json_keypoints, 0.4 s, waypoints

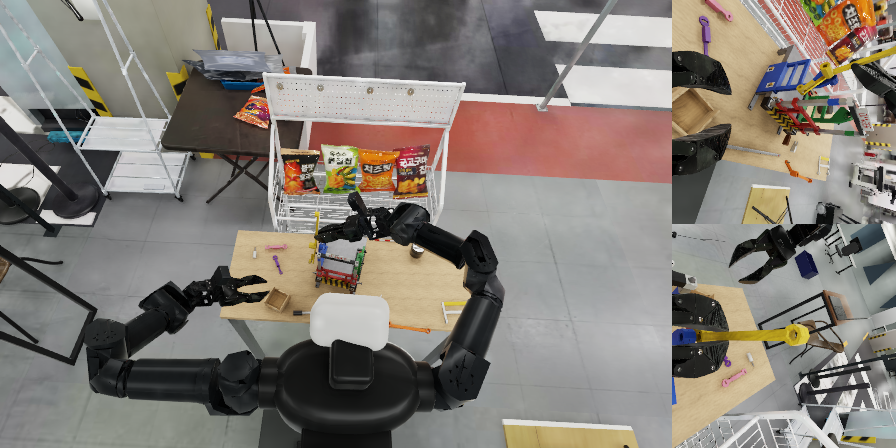R 518 88 263, 3 88 -48, 93 -20 -30, 10. L 360 263 171, 33 -79 -52, -92 -38 0, 38. Camera -125 42 1408, 52 -1 -85, 2 -100 3
{"right": {"points": [514.1, -17.7, 320.7, 504.2, 90.5, 267.6, 532.2, 84.5, 258.6]}, "left": {"points": [320.6, 357.9, 233.7, 333.3, 252.0, 171.4, 386.9, 274.3, 171.6]}}

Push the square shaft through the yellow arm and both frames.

{"right": {"points": [512.9, -26.1, 322.4, 507.9, 80.9, 267.5, 526.5, 76.9, 261.5]}, "left": {"points": [323.1, 308.5, 230.7, 321.5, 220.3, 144.0, 378.8, 237.2, 146.4]}}
